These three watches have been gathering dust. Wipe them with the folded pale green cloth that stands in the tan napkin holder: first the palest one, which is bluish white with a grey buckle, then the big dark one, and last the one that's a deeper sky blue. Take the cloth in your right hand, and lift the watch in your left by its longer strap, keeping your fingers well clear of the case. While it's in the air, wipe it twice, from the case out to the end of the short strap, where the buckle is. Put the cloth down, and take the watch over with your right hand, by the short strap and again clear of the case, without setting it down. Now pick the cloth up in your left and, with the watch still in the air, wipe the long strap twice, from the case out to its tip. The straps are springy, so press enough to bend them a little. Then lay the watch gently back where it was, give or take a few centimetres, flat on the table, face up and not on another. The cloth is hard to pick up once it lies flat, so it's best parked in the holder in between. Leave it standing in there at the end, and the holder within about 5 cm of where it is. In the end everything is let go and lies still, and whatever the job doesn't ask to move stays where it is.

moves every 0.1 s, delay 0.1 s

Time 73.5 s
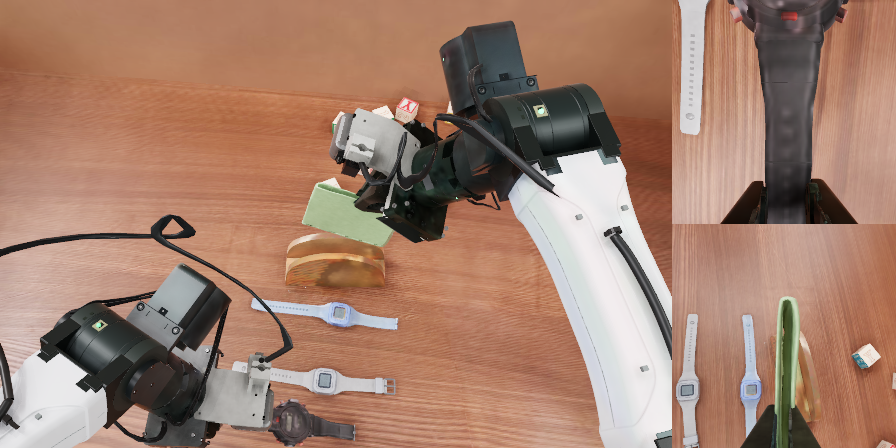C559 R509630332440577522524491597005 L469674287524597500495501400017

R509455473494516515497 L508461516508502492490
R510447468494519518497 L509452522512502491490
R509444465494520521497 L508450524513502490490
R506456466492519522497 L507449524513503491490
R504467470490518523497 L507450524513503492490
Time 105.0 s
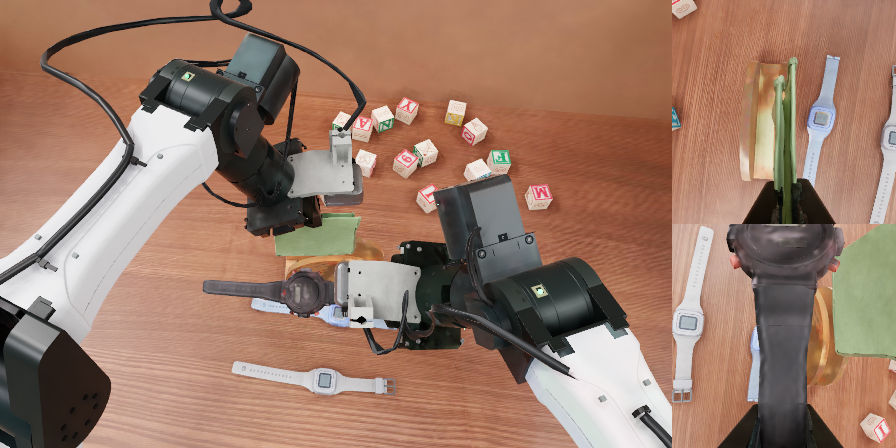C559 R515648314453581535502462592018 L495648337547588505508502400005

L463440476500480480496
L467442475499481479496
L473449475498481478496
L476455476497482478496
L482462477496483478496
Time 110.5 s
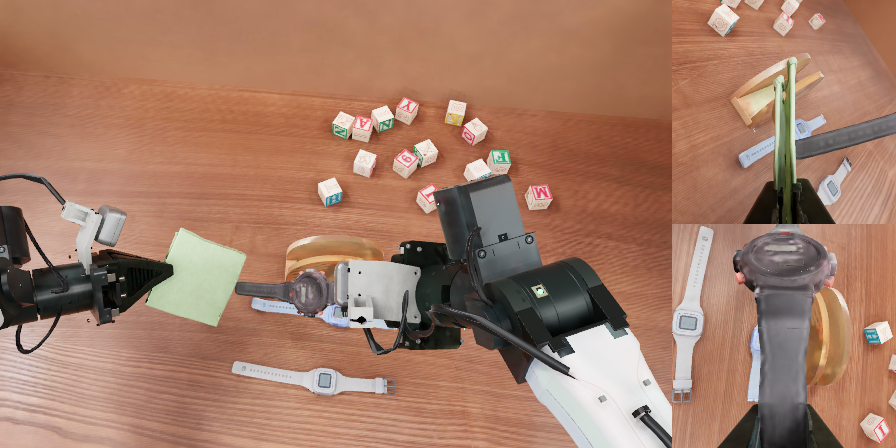C559 R515648314453581535502462592018 L448662327584537538553435446005

L476480497512505502496
L474469487509504501496
L483456485511503502496
L499452485514503503496
L520460484511503503496
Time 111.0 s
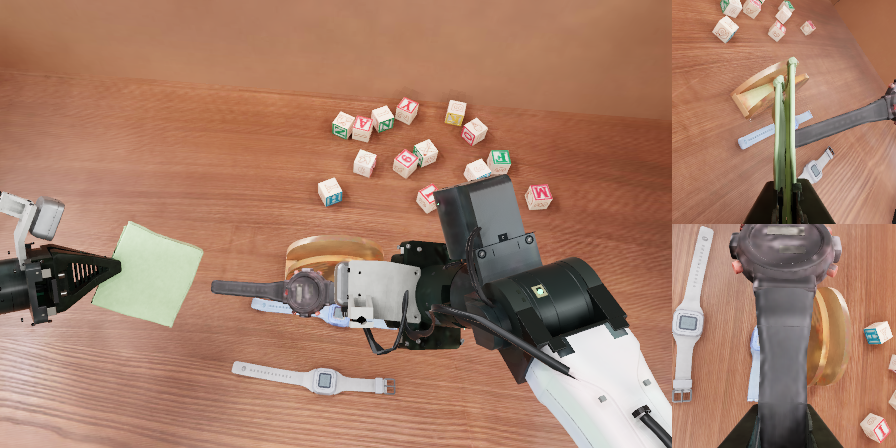C559 R515648314453581535502462592018 L440651323585536538552437443005

L531465486508502502496
L538473486
L529490486493500494496
L529496486489499493496
L533497487489499494496
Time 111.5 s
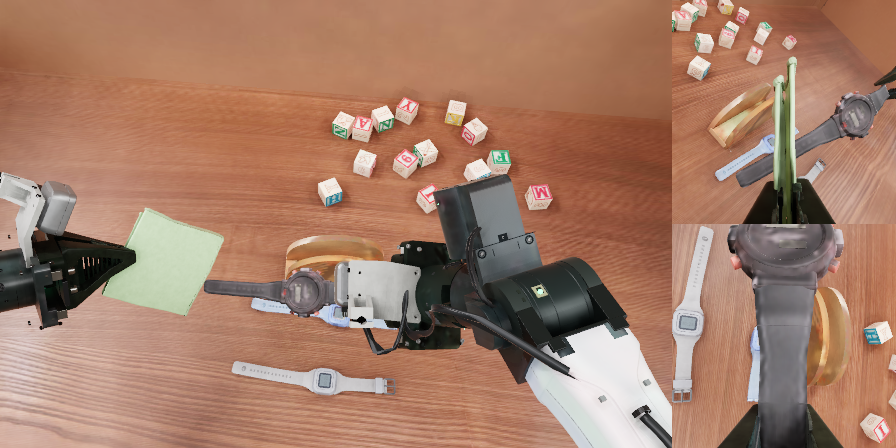C559 R515648314453581535502462592018 L450636319584535542554451432005

L541492483490499495496
L530496485488497495496
L528501486485496495496
L531504489485496497496
L537501487487496498496
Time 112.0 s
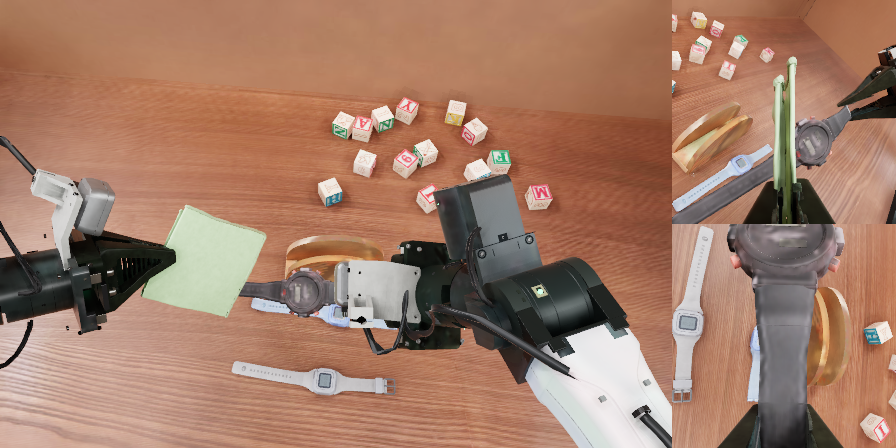C559 R515648314453581535502462592018 L465628315586532539550451429005

L524505491487495498496
L521517498487494499496
L525528505488494500496
L520540508489495501496
L508547512488494501496
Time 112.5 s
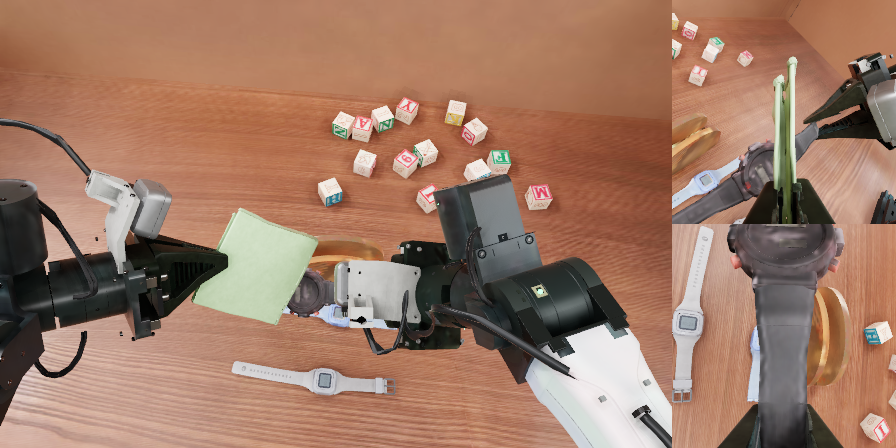C559 R515648314453581535502462592018 L478627313588530538548448429005

L491549514489494501496
L482547513491496502496
L479544512494498501496
L482542510497501501496
L481544509498502500496
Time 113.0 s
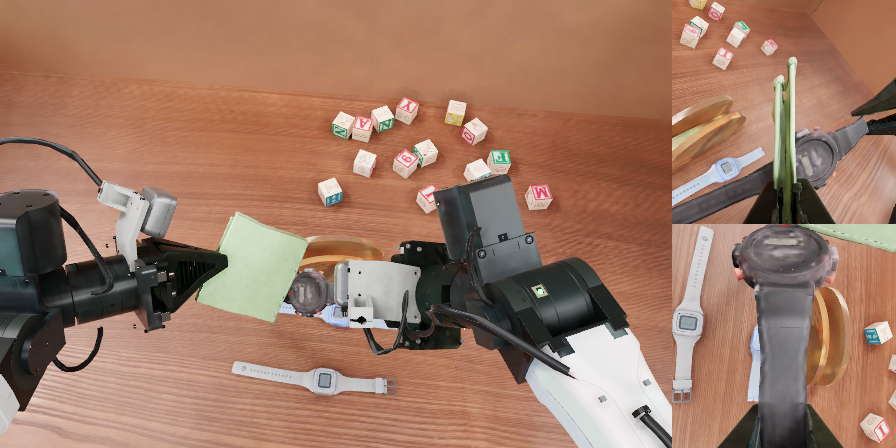C559 R515648314453581535502462592018 L471640320584534541554444437005

L478544508498503500496
L485534503498503500496
L485532502499504500496
L482534503500504500496
L485530503
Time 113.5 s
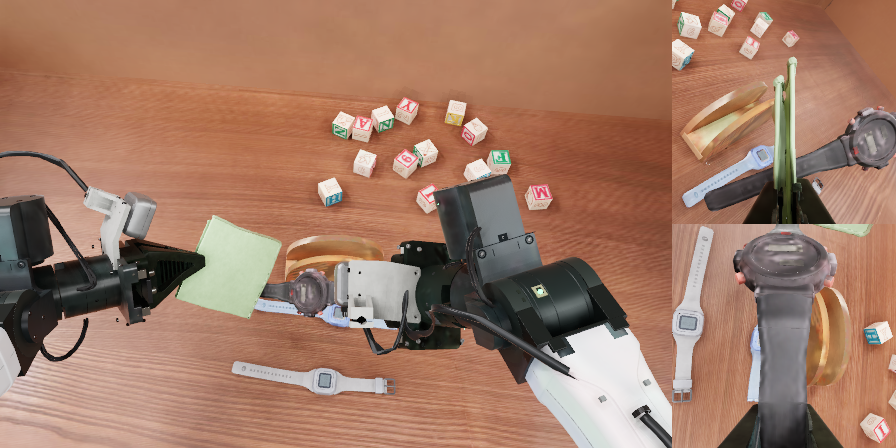C559 R515648314453581535502462592018 L462651325584535541554442439005

L485526504501503500496
L484523505502503499496
L479526509501503499496
L478526510502503500496
L473510504505503500496
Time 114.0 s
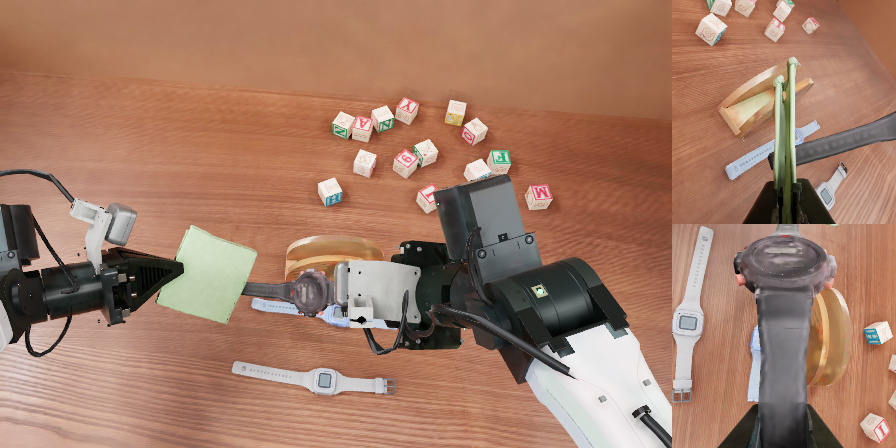C559 R515648314453581535502462592018 L453662328584536539554439441005

L470496498506503500496
L472487497509503501496
L474473498512504502496
L474462495510504502496
L482472499511504502496
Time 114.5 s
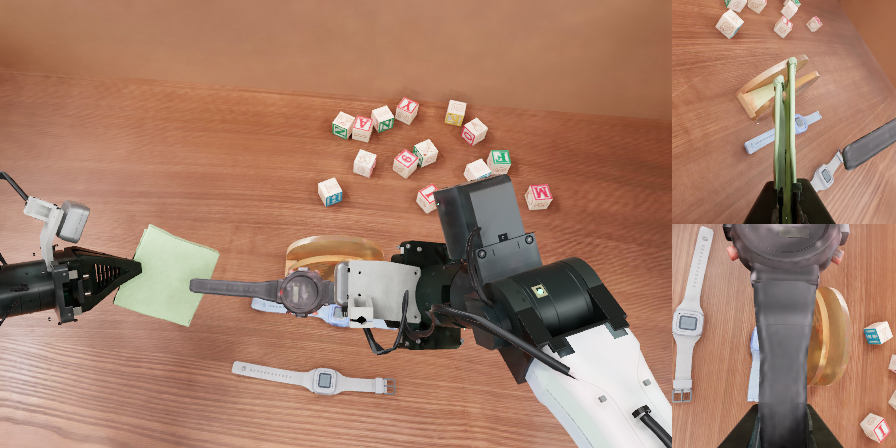C559 R515648314453581535502462592018 L442656325585537538553436444005

L490489504512503503496
L499503502506503501496
L501505500
L501505500
L501504500
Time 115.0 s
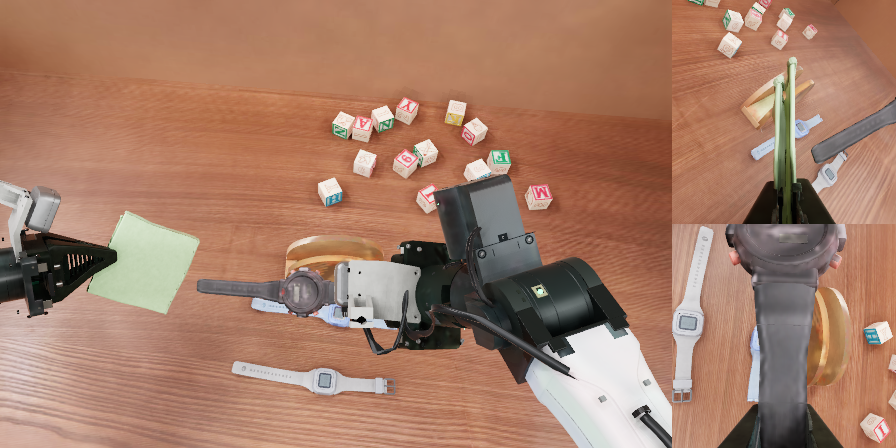C559 R515648314453581535502462592018 L439650326585536540553444436005

L501503500
hold
hold
hold
hold
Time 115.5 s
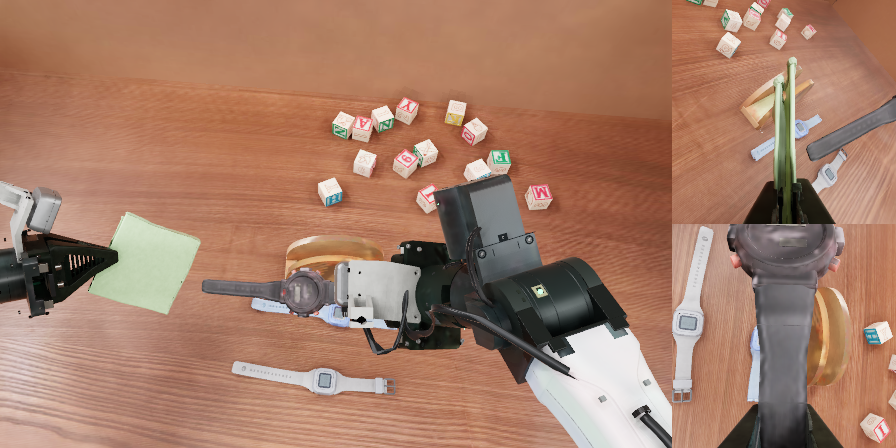C559 R515648314453581535502462592018 L439651326585535539552444436005

hold
hold
hold
hold
hold
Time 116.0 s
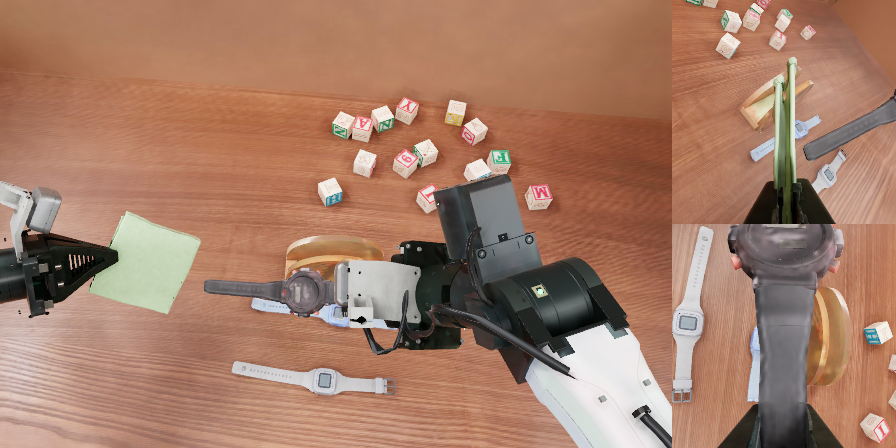C559 R515648314453581535502462592018 L439651326585535539552444436005

hold
hold
L503500502500503502496
L506499505501505504496
L510497513503510510496
L514494519505515516496
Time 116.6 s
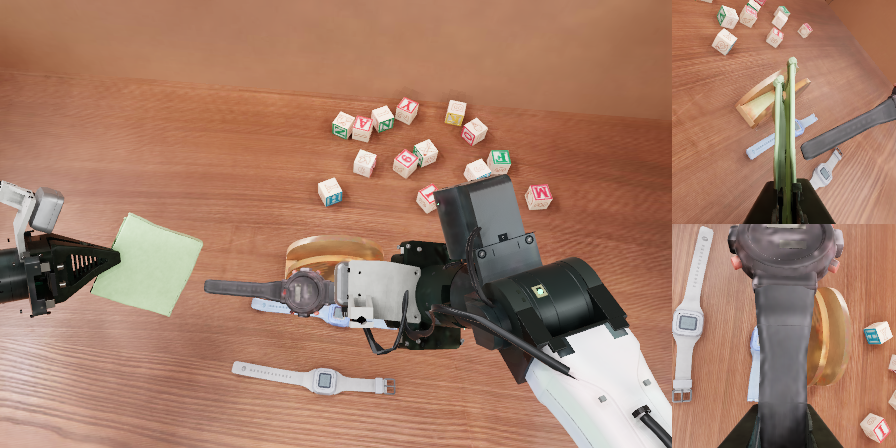C559 R515648314453581535502462592018 L440651327586536536550443435005

L515494521506517520496
L514497521507518521496
L515499520507518522496
L517501519508518522496
L523502517508517522496
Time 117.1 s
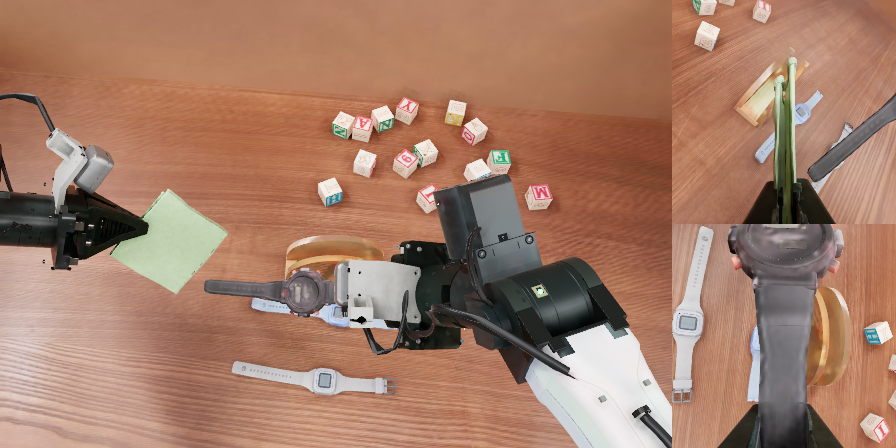C559 R515648314453581535502462592018 L449648336584552518543457421005

L526502515509517522496
L531502513509516522496
L534503512510515521496
L523504509507510516496
L523504509507508515496
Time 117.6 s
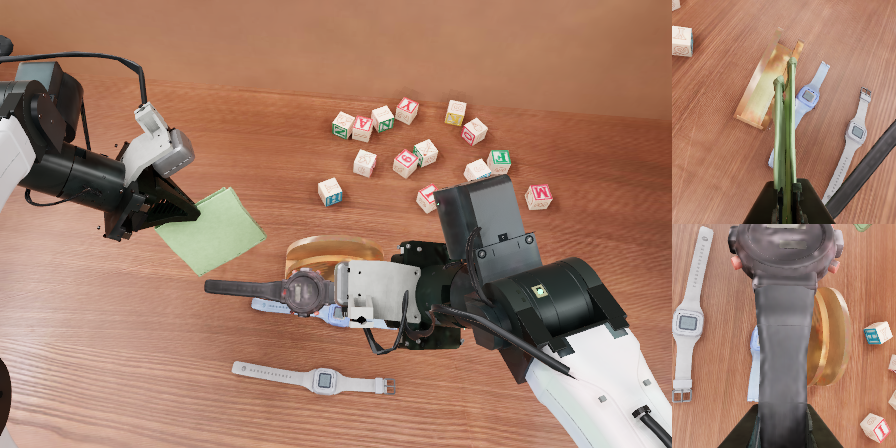C559 R515648314453581535502462592018 L463647339574567505531472409005

L527504511509507514496
L529503511509507514496
L534502508509507513496
L534503510510506514496
L535502510510506514496
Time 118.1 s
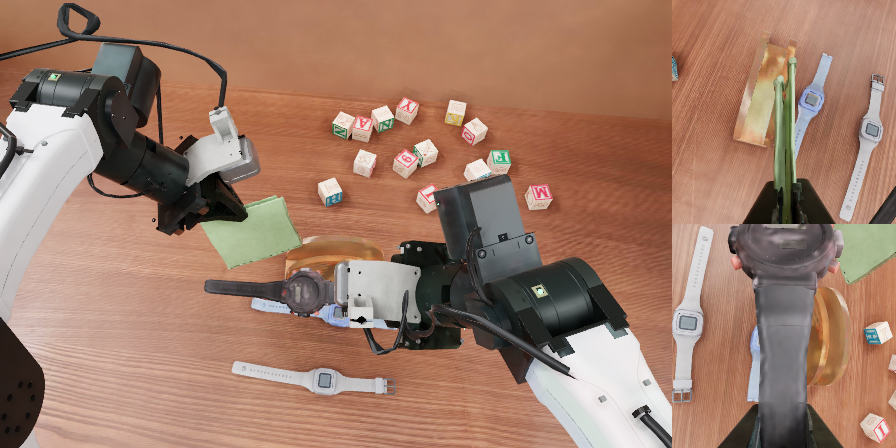C559 R515648314453581535502462592018 L478649340564577502520486403005

L537502510510506514496
L536502511511506513496
L534502512511505512496
L522501511509503510496
L518499512509502509496
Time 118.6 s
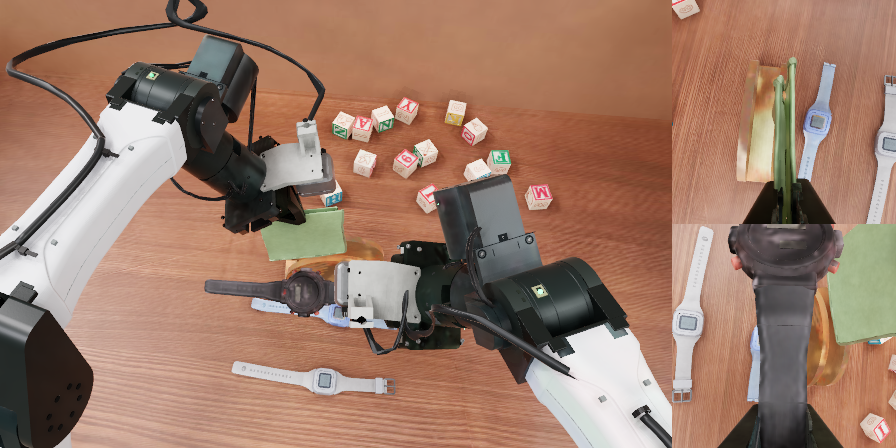C559 R515648314453581535502462592018 L493651340555584501508496400005

L516498512509501508496
L515498511508501507496
L515499508507501507496
L512498508506501506496
L509498508506500505496
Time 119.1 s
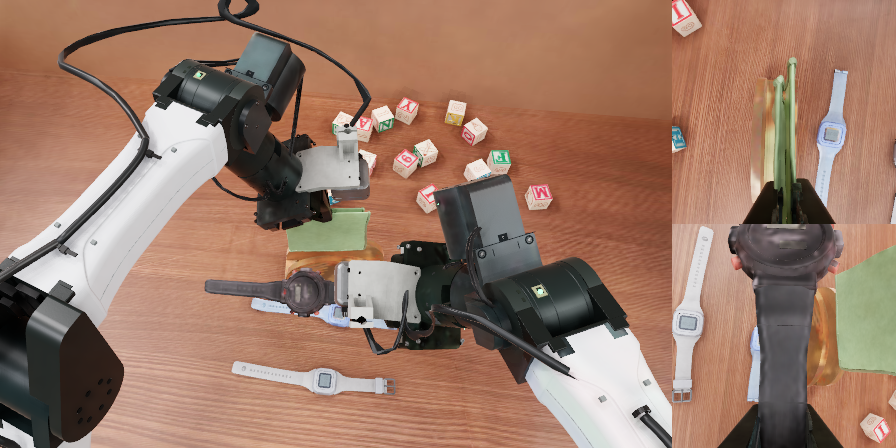C559 R515648314453581535502462592018 L501652342549587503502502400005

L508497508506500505496
L508497507506500505496
L509497507505500504496
L508497506505500504496
L505497506504499504496
